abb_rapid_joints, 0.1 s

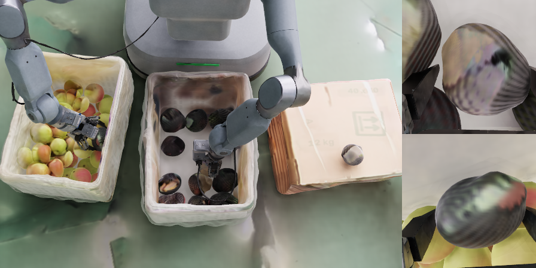R joints 21 24 -116 82 54 11 -32, 318 -344 148, 5 50 -86, 93 -33 -15, 85. L joints 168 82 -61 -74 -75 21 5, 372 55 26, 1 -11 -99, -100 -4 -1, 85. Camera 933 -4 1924, -34 1 -94, -2 100 2
T_ROB_R: MoveAbsJ [20.7,24.3,-115.9,82.1,54.1,11.1,-32.3], vmax, fine, tool0;
T_ROB_R: g_MoveTo 84.6;
T_ROB_L: MoveAbsJ [167.8,82.4,-61.0,-73.6,-75.4,21.3,5.0], vmax, fine, tool0;
T_ROB_L: g_MoveTo 85.4;

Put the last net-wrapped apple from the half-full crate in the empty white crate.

T_ROB_R: MoveAbsJ [20.8,24.3,-116.0,82.2,54.1,11.0,-32.3], vmax, fine, tool0;
T_ROB_R: g_MoveTo 77.4;
T_ROB_L: MoveAbsJ [166.6,81.9,-61.2,-75.3,-75.6,21.8,4.8], vmax, fine, tool0;
T_ROB_L: g_MoveTo 85.1;
